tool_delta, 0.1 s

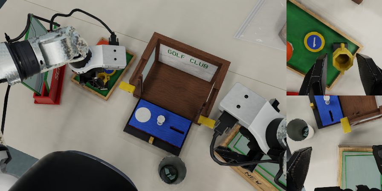R 158 489 120, -32 91 27, 65 0 76, 83. L -103 625 288, 26 97 1, 7 -1 -100, 38. Camera 681, 0 93 36, 100 0 0

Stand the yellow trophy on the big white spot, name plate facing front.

R500500500500500500501 L500500500500500500499
